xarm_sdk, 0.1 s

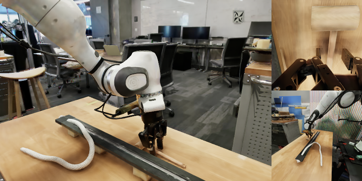R 700 -128 20, 1 -16 -99, 100 2 1, 40. Camera 222 -454 430, 71 63 -31, 66 -75 -1
arm.set_servo_cartesian([700.5, -128.4, 19.9, 179.7, 9.4, 91.1])
arm.set_gripper_position(410)

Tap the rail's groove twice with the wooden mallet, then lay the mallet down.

arm.set_servo_cartesian([699.2, -127.7, 65.3, 179.8, 9.1, 91.2])
arm.set_gripper_position(819)
